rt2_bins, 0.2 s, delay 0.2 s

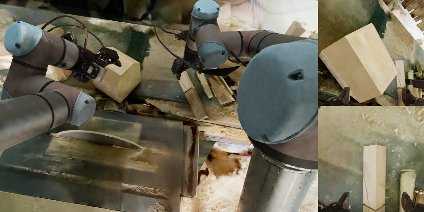R 621 -213 39, 0 0 -100, 23 -97 0, 87. L 569 85 150, 29 -54 -79, 16 -79 59, 88. Camera 77 -4 760, 49 -9 -87, -10 -99 5

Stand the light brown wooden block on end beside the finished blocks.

0 128 128 129 128 128 128 0 124 126 122 128 120 125 0
